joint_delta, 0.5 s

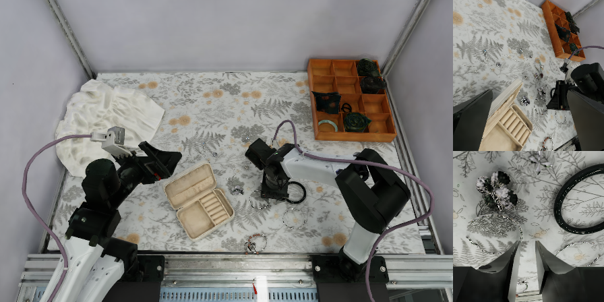R joints 43 100 57 -42 9 52, 209 -108 23, 18 -5 -98, -17 -98 2, 19. L joints -16 29 28 -12 13 -39, 235 188 243, 87 -44 -20, -23 -73 64, 92. Camera -180 10 971, 51 2 -86, 1 -100 -2

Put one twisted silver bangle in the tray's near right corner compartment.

R500519496527497499501
